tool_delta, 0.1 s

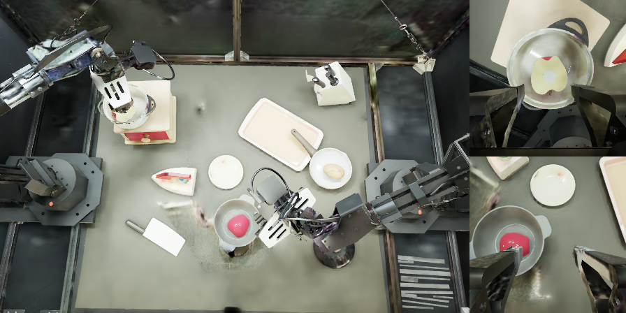R 75 858 127, -40 82 40, 72 1 69, 53. L -290 805 386, -3 100 -2, 51 0 -86, 54. Camera 1001, 0 96 28, 100 0 0

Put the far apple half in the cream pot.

R500500500500500500501 L470509463499499501501
